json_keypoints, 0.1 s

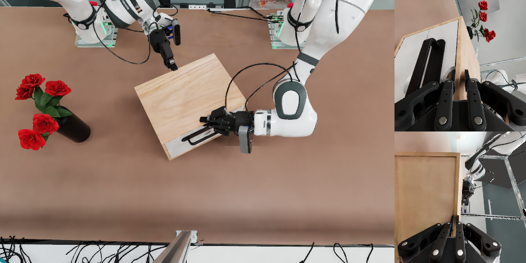R 361 -55 236, 89 46 -1, -1 5 100, 10. L 588 62 251, -11 -96 -26, -34 -21 92, 18. Camera 894 47 1022, -33 -1 -94, -1 100 -1
{"right": {"points": [254.5, -110.9, 237.7, 361.0, -56.1, 220.9, 360.7, -54.6, 251.1]}, "left": {"points": [601.3, 177.2, 282.2, 580.9, 58.1, 268.8, 594.1, 66.0, 233.6]}}

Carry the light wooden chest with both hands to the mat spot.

{"right": {"points": [285.5, -109.3, 253.5, 393.3, -56.2, 246.9, 392.7, -56.1, 266.8]}, "left": {"points": [591.5, 156.6, 262.9, 568.3, 39.7, 245.4, 574.8, 43.0, 226.6]}}
